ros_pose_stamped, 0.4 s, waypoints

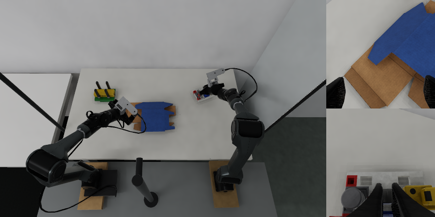R 484 -256 91, 61 23 -76, 39 -92 3, 14. L 302 162 141, 59 -35 -73, -65 -73 -18, 89. Camera -160 -27 1014, 48 1 -88, 3 -100 0
right_pose: {position: {x: 0.4840, y: -0.2561, z: 0.0908}, orientation: {x: -0.918, y: -0.192, z: -0.342, w: 0.055}}
right_gripper: {position: 0.0138}
left_pose: {position: {x: 0.3023, y: 0.1620, z: 0.1406}, orientation: {x: 0.856, y: -0.361, z: 0.366, w: 0.050}}
left_gripper: {position: 0.0893}

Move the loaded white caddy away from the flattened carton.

right_pose: {position: {x: 0.4737, y: -0.2642, z: 0.0643}, orientation: {x: -0.915, y: -0.185, z: -0.350, w: 0.077}}
right_gripper: {position: 0.0000}
left_pose: {position: {x: 0.2838, y: 0.1443, z: 0.1262}, orientation: {x: 0.836, y: -0.469, z: 0.274, w: 0.078}}
left_gripper: {position: 0.0904}
